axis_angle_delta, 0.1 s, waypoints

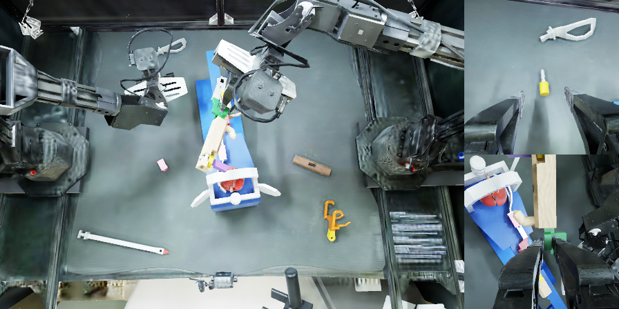R 25 -17 291, -37 52 -77, 34 85 40, 8. L 217 179 54, 75 16 -64, 22 -98 1, 44. Camera -198 -18 812, 25 -1 -97, -2 -100 1

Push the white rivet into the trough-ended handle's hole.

right position: 0.0 0.0 0.1; rotation: -0.28 -0.57 -0.77 0.6; gripper: 0.0
left position: -0.4 0.0 -1.2; rotation: 0.39 -0.20 0.90 4.0; gripper: 4.4
